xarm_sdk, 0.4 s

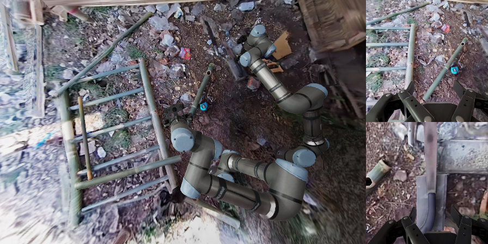R 835 -146 153, -1 0 -100, 14 -99 0, 78. L 442 477 481, 49 -3 -87, 0 -100 3, 87. Camera 255 494 1256, 19 -5 -98, -26 -96 0
right.set_servo_cartesian([834.6, -146.3, 153.0, 180.0, 0.3, 8.0])
right.set_gripper_position(760)
left.set_servo_cartesian([442.4, 477.1, 480.6, 178.1, -29.7, 0.7])
left.set_gripper_position(849)

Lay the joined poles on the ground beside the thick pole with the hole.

right.set_servo_cartesian([834.7, -146.2, 153.2, 179.9, 0.3, 8.0])
right.set_gripper_position(759)
left.set_servo_cartesian([487.5, 667.7, 483.2, 177.9, -31.7, -0.2])
